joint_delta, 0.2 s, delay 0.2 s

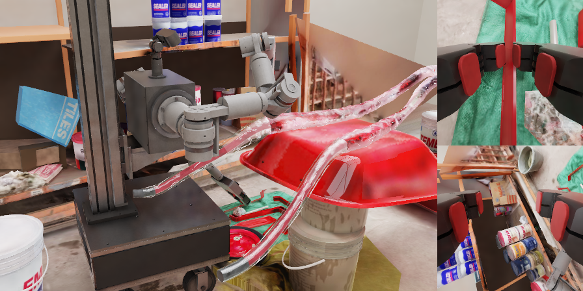R joints 0 97 48 -77 -125 -77 -74, 672 167 846, 51 72 -47, -27 -38 -88, 106. L joints -114 -88 149 -4 88 17 -158, 726 472 28, 65 14 -75, 19 -98 -2, 21. Torso joints 115. Base. Head 0 59. Camera -364 -1508 1218, 39 85 -34, 91 -42 0

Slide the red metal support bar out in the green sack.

R503500499504503500500500 L519513471449446509597501 B500500498
